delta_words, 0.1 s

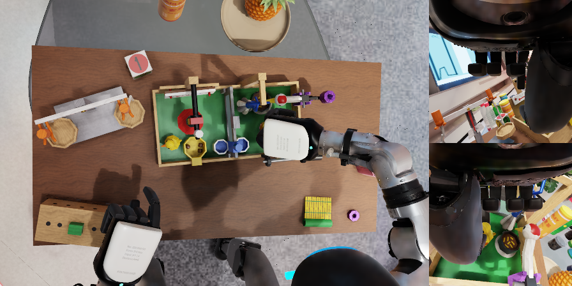R 284 811 -11, -6 95 32, 100 5 4, 17, tips -30 -79 203, -27 -113 212, -11 -72 124, 12 -75 124, 33 -86 130. L -8 700 -133, 13 72 68, 49 -64 59, 32, tips 3 77 200, 4 127 207, 10 76 122, 32 81 120, 54 87 122. Camera 1016, 18 98 -5, 98 -18 0

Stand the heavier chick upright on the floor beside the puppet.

R right 1 down 5 near 3 tipright 1 close 10t500501500m500500500r500500500 L close 2t500500500i500500500m500500500
